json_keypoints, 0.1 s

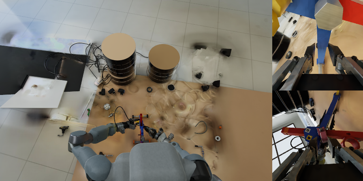R 301 -28 174, 63 70 -34, -48 0 -88, 24. L 375 -1 97, 29 -87 -40, -80 1 -60, 29. Camera 66 52 1517, 40 -2 -92, -5 -100 0
{"right": {"points": [225.1, -111.5, 215.1, 311.2, -27.9, 193.2, 290.2, -27.8, 154.9]}, "left": {"points": [340.4, 103.3, 145.5, 355.5, -0.7, 82.5, 394.6, -1.3, 112.1]}}

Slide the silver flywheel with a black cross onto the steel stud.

{"right": {"points": [225.1, -111.6, 215.0, 311.3, -28.1, 193.3, 290.1, -27.8, 154.7]}, "left": {"points": [337.1, 114.9, 150.6, 351.6, 10.8, 87.5, 391.7, 10.1, 117.9]}}
